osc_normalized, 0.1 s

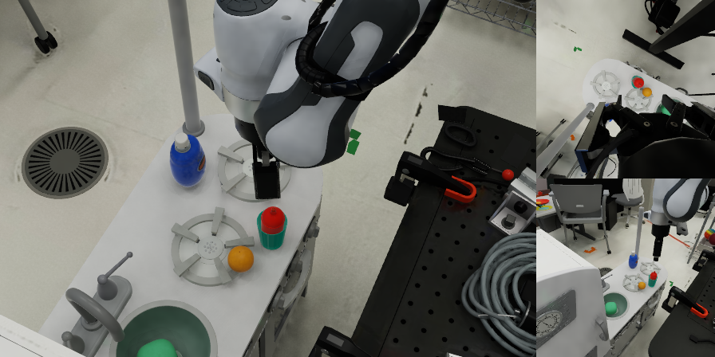R 540 -64 198, -5 -2 -100, -49 87 1, 88. Camera 284 424 1072, 24 -46 -85, -88 -47 0

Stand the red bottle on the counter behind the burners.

[-0.026, -0.009, -0.059, 0.011, -0.006, 0.028, -1.00]
